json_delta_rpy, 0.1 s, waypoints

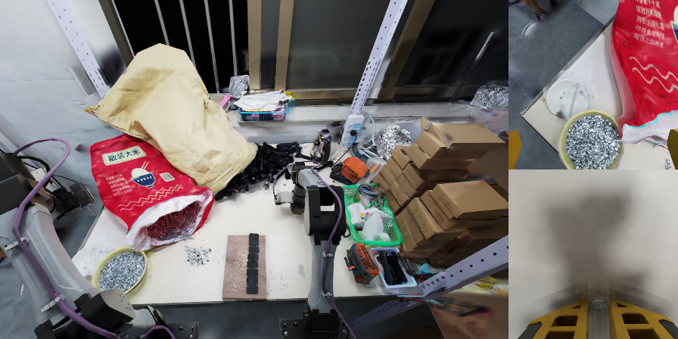R 435 -244 12, 0 0 -100, 99 -16 0, 9. L 235 443 354, 46 41 -79, 67 -74 0, 93. Camera -91 -50 827, 69 -1 -72, -3 -100 -1

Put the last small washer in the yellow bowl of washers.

{"right": {"position": {"x": -10.0, "y": 0.3, "z": 50.0}, "rotation": {"roll": 0.2, "pitch": 1.0, "yaw": -0.4}, "grip": 0.03}, "left": {"position": {"x": 0.9, "y": -0.8, "z": 0.7}, "rotation": {"roll": 0.0, "pitch": 0.0, "yaw": -0.4}}}
